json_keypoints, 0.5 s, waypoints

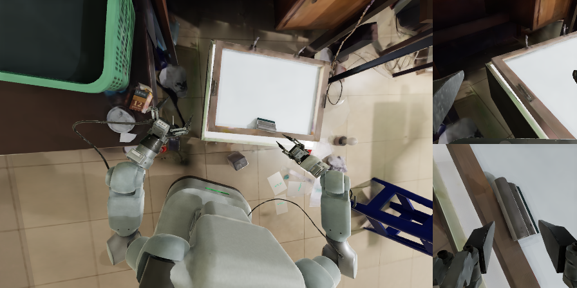R 460 -193 374, 43 58 -69, 90 -21 39, 46. L 422 324 543, 93 -26 -25, -27 -96 -1, 101. Camera 344 249 1089, -3 -17 -99, 32 -94 15
{"right": {"points": [408.5, -263.4, 456.7, 430.0, -186.4, 361.2, 489.8, -200.0, 386.9]}, "left": {"points": [310.1, 355.4, 573.0, 405.3, 265.5, 542.2, 438.5, 382.3, 543.4]}}

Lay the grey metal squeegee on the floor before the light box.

{"right": {"points": [447.2, -255.2, 468.0, 445.2, -194.3, 359.4, 506.7, -186.6, 382.8]}}
